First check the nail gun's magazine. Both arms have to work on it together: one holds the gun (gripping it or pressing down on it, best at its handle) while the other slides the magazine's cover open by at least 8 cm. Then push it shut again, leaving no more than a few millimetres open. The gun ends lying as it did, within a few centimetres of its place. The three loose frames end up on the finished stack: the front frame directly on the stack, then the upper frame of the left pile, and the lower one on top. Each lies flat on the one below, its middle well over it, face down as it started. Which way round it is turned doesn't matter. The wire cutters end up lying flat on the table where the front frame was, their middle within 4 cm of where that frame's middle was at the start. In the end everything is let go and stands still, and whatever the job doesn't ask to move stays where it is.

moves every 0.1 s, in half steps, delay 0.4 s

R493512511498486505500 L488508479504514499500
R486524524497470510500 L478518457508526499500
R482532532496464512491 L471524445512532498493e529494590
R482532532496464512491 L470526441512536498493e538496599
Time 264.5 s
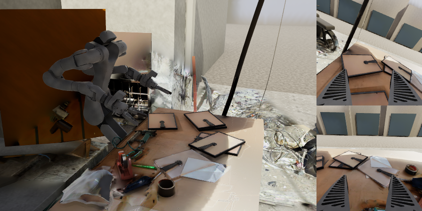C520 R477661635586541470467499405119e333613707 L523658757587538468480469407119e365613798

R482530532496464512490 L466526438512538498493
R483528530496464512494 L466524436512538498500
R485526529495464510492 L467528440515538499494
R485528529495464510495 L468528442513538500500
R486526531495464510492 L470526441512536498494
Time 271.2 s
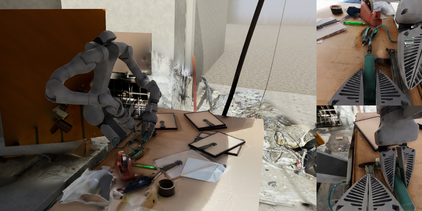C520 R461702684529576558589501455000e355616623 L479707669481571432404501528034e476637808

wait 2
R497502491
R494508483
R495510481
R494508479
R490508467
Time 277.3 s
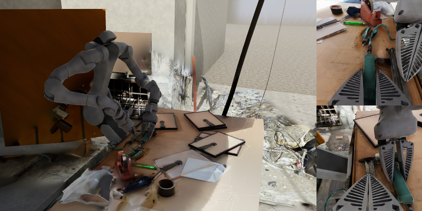C520 R459703680528576558589501455000e353615623 L479707669481571432404501528034e476637808

hold
hold
R500502500
R500500500
hold
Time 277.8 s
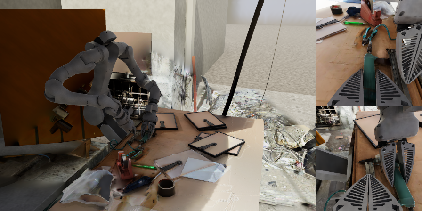C520 R460703681528576558589501455000e353616624 L479707669481571432404501528034e476637808

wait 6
R500492500 L500500500500500500528
R500482500 L500500500500500500528
R500476500 L500496500500500500521
R499476503 L500494500500500500506
R501476504502502499514 L504470511
R503474503502506499507 L506446521
R503476503502506499507 L508438533
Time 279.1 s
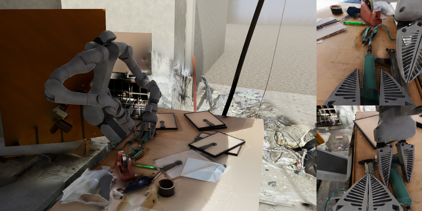C520 R460701681528577558589501455000e353616624 L479707669481571432404501528060e476637808

R503478503502504499500 L509442541
R503480501502504499500 L506458538
R507478502502508499511 L507474549500486504505
R511474502502510499511 L509480560496470508505
R516470503502512499515 L497500573497466510508
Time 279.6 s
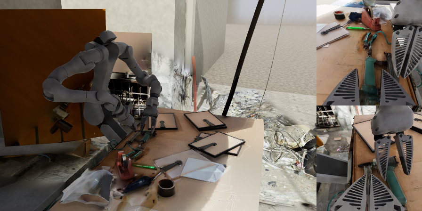C520 R461696681531576557588500452007e351615625 L481696674481571432404501527063e476634812

R516470503504512499511 L490510576498468511506
R511480500501508497506 L485514552499480509500
R516488509504508499511 L486512550497480510506
R522490520507512502510 L503502561494472507506
R521492516504508500506 L489508545496480508500
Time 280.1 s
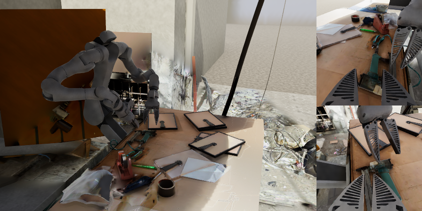C520 R463690681535575556584501446023e350616627 L487688688494568427400500507071e462632826

R523490515504508500510 L485508546497480510506
R528492524507512502510 L508500561496472506506
R523492517504508500506 L493506545496480508500
R529492521504510500512 L493506545496480508506
R537496536509514501512 L509500560494470507506
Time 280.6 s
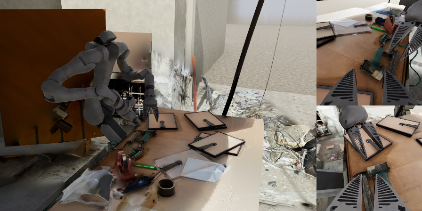C520 R467688684539573556579504439037e351620628 L489690701507566425401495487079e440629836

R532494524506510500507 L499502545496478508500
R537494525506510500513 L496504546496478508506
R542498538509514501512 L510500562496470506506
R537492525506512500507 L502502546496478506500
R538492527506512500513 L503502548496478506506
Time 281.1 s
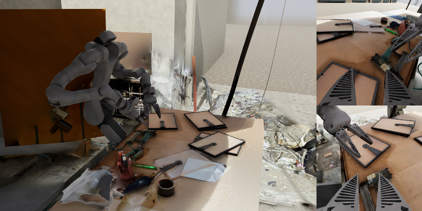C520 R473688690543571556572510432053e356626630 L492690715520564426407490466087e418624839

R540498541509514501512 L512500562496470506506
R536492527508512499507 L506502547496478506500
R538492527509512501513 L507500549496478506506
R538500539510514503512 L513500564496470506505
R534496528507512502507 L507502549496476506500
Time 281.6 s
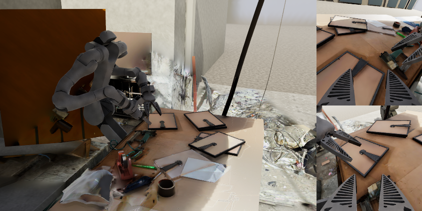C520 R481689699547569555564516425072e362636635 L494690729534563430417485447096e400618837

R534494528509512501513 L508500550496478506506
R539500537510516503513e527530545 L515500565496472506506
R530498529509512501507 L510502550497476503500
R532498524507510502512 L508502550497476503506
R537500536510514503512 L513500564496472506506
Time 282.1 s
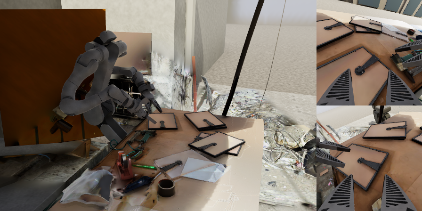C520 R489689707552566555555523420088e369645646 L497690742545562436431479431103e386613831

R530496529509512501507 L510500552498478505500
R522496520506508500509e512508515 L507502542497480503506
R518500515504508500509e512504504 L508502544497480503506
R519498512503506501505 L508502544499480503500
R516498513503504501500 L505502537500484504500
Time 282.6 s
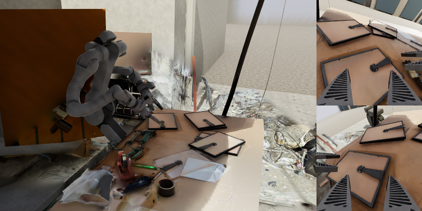C520 R497690715556563553545530416106e374651657 L501690756556562445448474418111e375609824

R510498509 L502500523499490503500
R509498507502504499506e501498491 L502500518499492503500
R508500505503504501506e501498487 L504500518499492503500e498494501
R509500501 L504500516498494501500e500492504
R509500501502502499500 L501502515500496500500
